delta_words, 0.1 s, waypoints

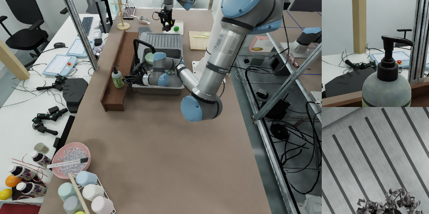R 64 819 1492, 0 100 1, -86 -1 51, 56. L -240 799 809, -86 34 38, 40 0 91, 29. Camera 1003, 0 81 58, 100 -1 0

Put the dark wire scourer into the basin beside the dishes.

R left 7 down 8 near 22 tipright 1 close 41 L down 1 near 1 tipaway 0 open 1
